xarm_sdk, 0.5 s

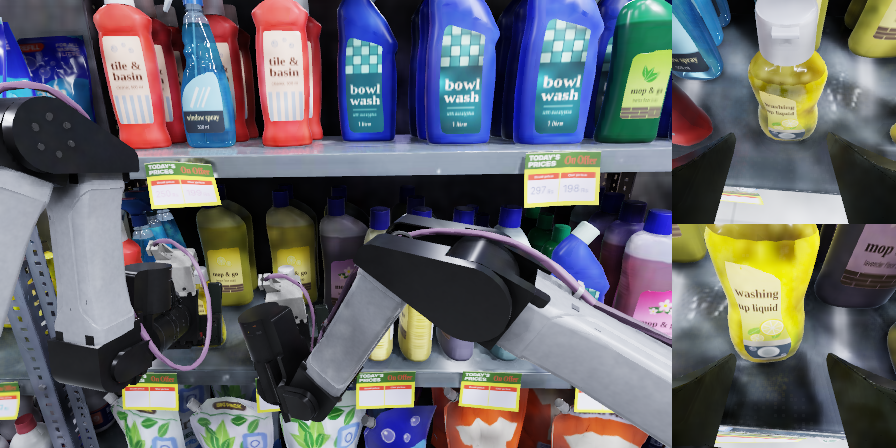R 407 112 -346, 99 6 -16, 7 -99 9, 86. L 396 296 -304, 96 8 -28, 8 -100 -1, 86. Camera -143 5 76, 94 5 -33, 4 -100 -2
right.set_servo_cartesian([406.8, 112.4, -345.6, 152.0, -79.5, 31.7])
right.set_gripper_position(845)
left.set_servo_cartesian([395.8, 295.6, -304.2, -177.7, -73.5, 2.3])
left.set_gripper_position(844)

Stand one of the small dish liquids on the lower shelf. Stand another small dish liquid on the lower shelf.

right.set_servo_cartesian([329.5, 120.2, -263.6, 167.5, -83.3, 16.1])
right.set_gripper_position(850)
left.set_servo_cartesian([326.8, 285.8, -256.9, -179.5, -74.2, 4.2])
left.set_gripper_position(850)
